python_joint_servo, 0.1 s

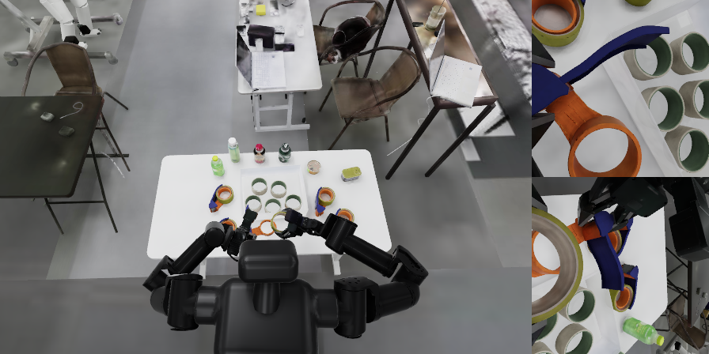R joints -30 -57 55 -127 -36 34 16, 380 -37 216, 31 75 -59, 95 -29 14, 90. L joints -13 33 -34 -122 93 68 70, 349 101 137, 44 -13 -89, -39 -92 -6, 44. Camera -100 -17 1474, 49 3 -87, 3 -100 -2
right.servo_j([-0.525, -0.992, 0.968, -2.213, -0.628, 0.587, 0.271])
right.gripper.move(0.090)
left.servo_j([-0.230, 0.582, -0.590, -2.122, 1.624, 1.193, 1.220])
left.gripper.move(0.044)

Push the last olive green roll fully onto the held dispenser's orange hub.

right.servo_j([-0.495, -0.922, 0.985, -2.215, -0.572, 0.609, 0.236])
right.gripper.move(0.049)
left.gripper.move(0.000)
